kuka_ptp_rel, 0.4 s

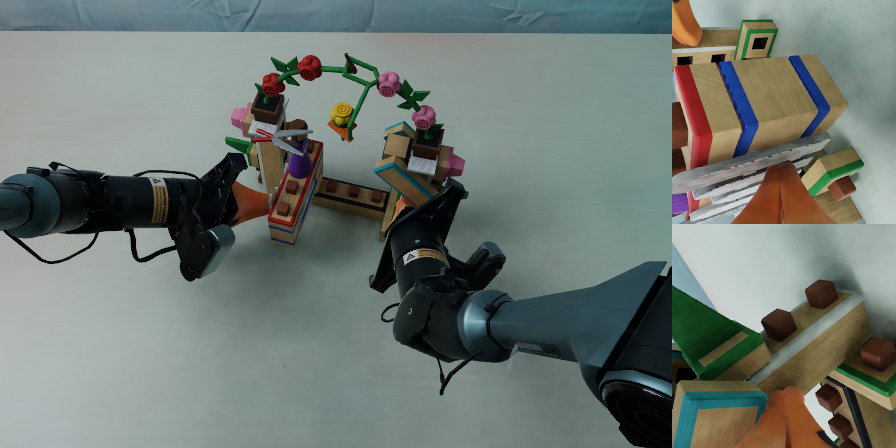R joints 48 106 -37 68 -45 93, 355 -117 78, 86 -2 -50, -42 52 -74, 0. L joints -11 114 -52 85 -51 50, 362 67 78, 28 -82 -50, -16 47 -87, 0. Camera -11 -3 706, 48 -3 -88, -2 -100 2

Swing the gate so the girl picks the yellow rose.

R: PTP_REL {A1 -0.09, A2 0.03, A3 -0.17, A4 0.04, A5 0.10, A6 -0.17}
L: PTP_REL {A1 -3.74, A2 -0.84, A3 1.68, A4 -4.09, A5 1.88, A6 1.43}
